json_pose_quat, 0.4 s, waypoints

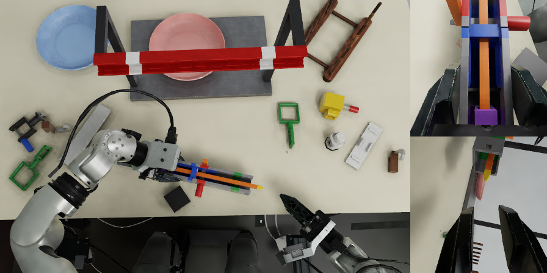R 225 -186 76, 68 71 -16, 0 22 98, 22. L 283 41 69, -14 -70 -70, -98 20 0, 38. Camera 136 -21 830, 28 1 -96, 2 -100 0
{"right": {"position": [0.225, -0.186, 0.076], "rotation": [0.285, 0.230, 0.728, 0.580], "gripper": 0.022}, "left": {"position": [0.283, 0.041, 0.069], "rotation": [0.303, 0.584, -0.712, 0.246], "gripper": 0.038}}

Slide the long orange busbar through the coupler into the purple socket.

{"right": {"position": [0.252, -0.309, 0.084], "rotation": [0.415, 0.163, 0.834, 0.326], "gripper": 0.023}, "left": {"position": [0.295, 0.043, 0.041], "rotation": [0.299, 0.583, -0.714, 0.248], "gripper": 0.000}}
